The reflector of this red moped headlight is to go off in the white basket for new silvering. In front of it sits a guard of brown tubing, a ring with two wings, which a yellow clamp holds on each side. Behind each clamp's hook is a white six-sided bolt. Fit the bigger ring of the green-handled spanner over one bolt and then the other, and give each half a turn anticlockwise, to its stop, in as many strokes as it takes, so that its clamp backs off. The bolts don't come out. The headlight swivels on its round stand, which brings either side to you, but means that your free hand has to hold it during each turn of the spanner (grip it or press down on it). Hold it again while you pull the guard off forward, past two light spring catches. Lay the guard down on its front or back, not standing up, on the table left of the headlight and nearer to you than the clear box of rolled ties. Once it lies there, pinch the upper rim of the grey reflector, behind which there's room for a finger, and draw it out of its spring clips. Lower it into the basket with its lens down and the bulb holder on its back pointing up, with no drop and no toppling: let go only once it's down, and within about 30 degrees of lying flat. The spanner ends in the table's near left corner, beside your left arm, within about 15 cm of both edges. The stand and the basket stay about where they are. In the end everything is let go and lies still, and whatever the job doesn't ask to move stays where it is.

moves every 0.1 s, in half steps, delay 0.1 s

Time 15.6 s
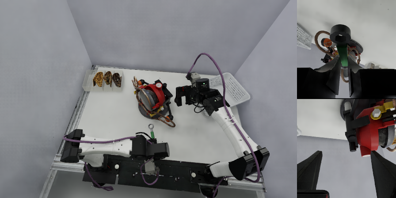C558 R546684369460559570410490457087 L509707309535588531411542481015

R449448539512436504500 L513440518505454449490
R449454535513436504500 L515448523504452451490
R451456536514436507500 L515452528506450452490
R452462534516436508500 L518454531505450449490
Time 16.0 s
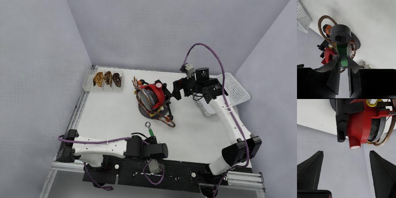C558 R539678377441555559426492433086 L510702311543581541425557466015

R454466533517436511500 L520452532506452447490
R454474529518436513493 L522450531507454445490
R453476526519438516493 L522448531508454444490
R454484524520438519492 L524446532508454444490
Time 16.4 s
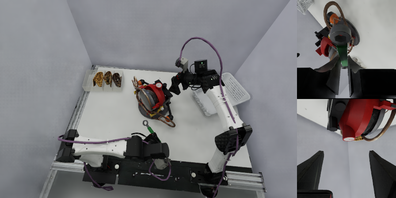C558 R534676384425548545447496416080 L512698315546571552445570454015

R454488524521438521500 L523446534509454442490
R453498521520440523491 L525446535507456441490
R453506521518440527493 L527446536508456439490
R446520513513454522494 L527448536508456439490
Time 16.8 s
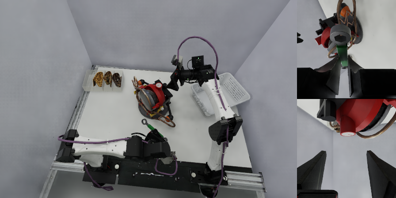C558 R528679390412539528470500405071 L515693318549560563469580448015

R438528507511466519500 L526450538510456440490
R434536498507480513500 L527454540510456440490
R428540500506488510500 L526456542509454442490
R439536496504490509500 L524460546510454440490
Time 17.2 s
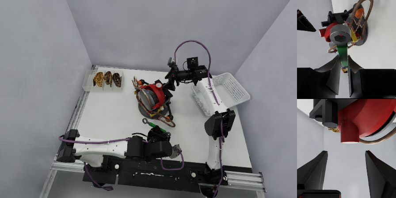C558 R520689391408534518481501402070 L518688322549545575499586448015

R462524499504494509500 L521460548512452441490
R487510504505498507500 L517460551513452439490
R496502504504500506500 L514462552513452442490
R498488504504500504500 L512466553513450442490
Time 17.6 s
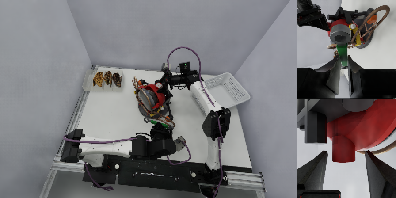C558 R516694391407533516483501401070 L521686327543534584523585453015

R500482500504500504500 L511470555515450443490
R499484497 L509476554517452444490
R500484496 L505478552515454447490
R502484496 L500480545514460453490
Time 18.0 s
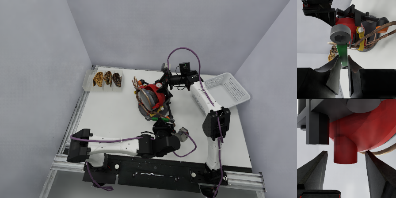C558 R515694392407532517483502401070 L523685334531522593547581465015

R503486495 L496486538513466462490
R503486495 L497486532513470466490
R503486495 L496488530511472470490
R502486496 L496494530509474473490
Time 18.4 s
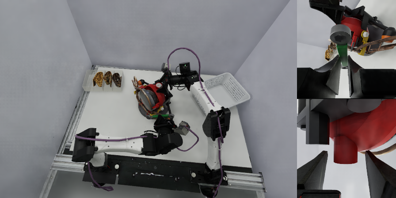C558 R515694392407532517483502401070 L523685338522515597559577475015

R502486496 L496496530510474476490
R502486496 L496494527510478476490
R502486496 L496490521508482479490
R502488496 L496488516506488483490
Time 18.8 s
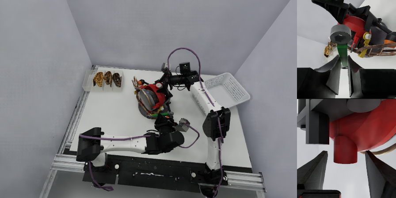C558 R515693392407532517483502401070 L523686341515511598565574482015

R502490496 L496490513504490487490
R501494498 L496492512504492488490
L496494512503492490490
L496494512503492490490
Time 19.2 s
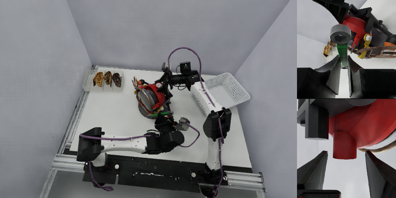C558 R516692391407531517483503402070 L523685341514510598567573483015

L497494510503492490490
L499496506502494492490
L501496503
hold
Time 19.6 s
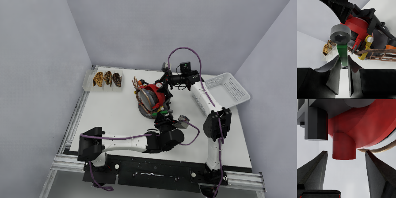C558 R516692391407532517483502402070 L523684342511508599570570486015

hold
hold
hold
hold
hold
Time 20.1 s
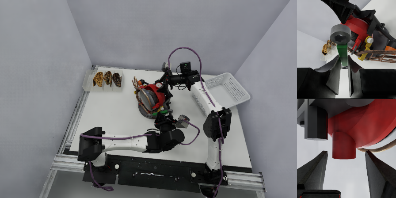C558 R516692391406531517483502401070 L523684342511508599571569487015

hold
R500504500
R500504500
R500504500500500500460
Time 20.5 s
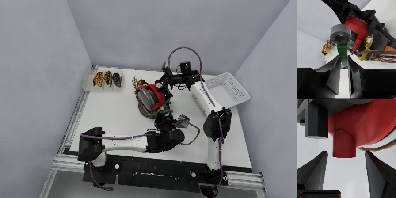C558 R516692391406531517483503401070 L523684342511508599571569487015

R500504500500500500460
R500504500500500500470
R496504494497496501487
R498504495497496501487
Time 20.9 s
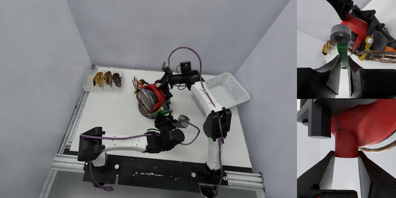C558 R516692392407531518482503402042 L523684342511508599571569487015

R498504495497496501487
R499504493497512501490
R502504492496526503490
R503506490496540503490
R506506492496552500490
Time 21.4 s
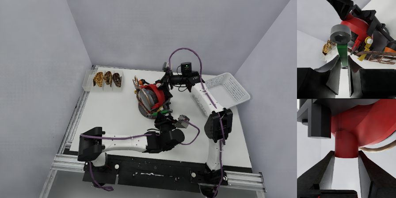C558 R516691392407528525475504403042 L523684342511508599571570487015

R508504493495558497490
R510506494493560496490
R509506491492560498490
R509506491492562498490
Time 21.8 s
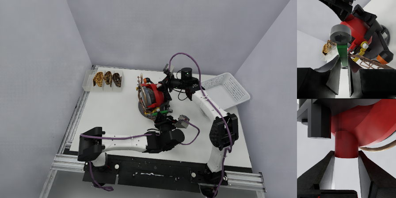C558 R516691391416528545454504411042 L523684342511508599571570487015

R509506491491564500490
R509506491493564501490
R508506493493550501490
R507506495495536502490
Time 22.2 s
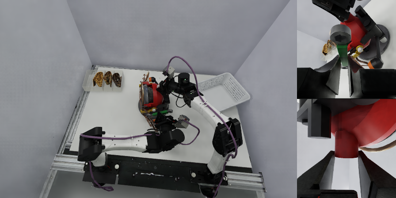C558 R516691391430529565433503426042 L523684342511508599571570487015

R506508496495522502490
R506506496495518502490
R505506498495516502490
R506506496495516502490
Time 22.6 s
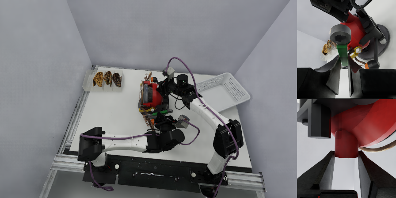C558 R516691391432530567431503428042 L523684342511508599571570487015

R505506498495514502490
R505506498496510503490
R505506498497506501490
R504506500
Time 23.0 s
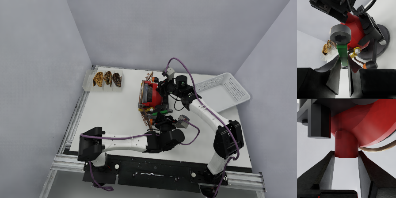C558 R516691391435529570427503431042 L523684342511508599571570487015

R504506500
R504506500
R503506499
R501506498
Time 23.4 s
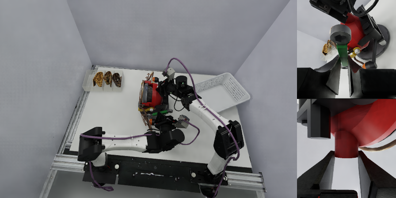C558 R516691391435529570427502432042 L523684342511508599571570486015

R501506498
R501506498
R501506498
R501506498
R501506498
R501506498
R501506498498500499528
R501506498498500499528
R500502500499498497524
R497482510509498500500
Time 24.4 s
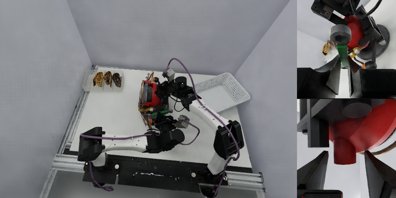C558 R516695389436534569426498433069 L523684342511508599571570486015

R496480512512498499500
R496480512512498499500
R496480512511498501500
R496474512511484501500
R496466509511468501500
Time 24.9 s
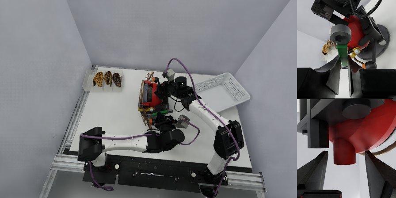C558 R516695389435534568427499431069 L523684342511508599571570486015

R492468507508456502500
R496478507506450501500
R493506501500446500500
R490528493495442497500
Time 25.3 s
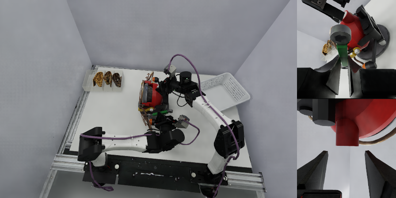C558 R517686390423528557442504419069 L523684342511508599571570486015

R487532489493440496500
R490526488493440496500
R492520485495440497500
R494522481494440499500
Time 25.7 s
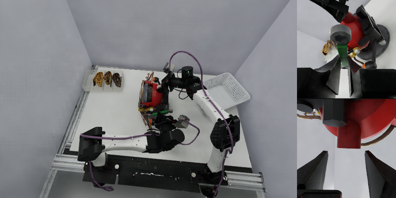C558 R516687390411530536465506407069 L523684342511508599571570486015

R496532480491454500500
R499542479488470501500
R501548480487482500500
R500538487488490501500
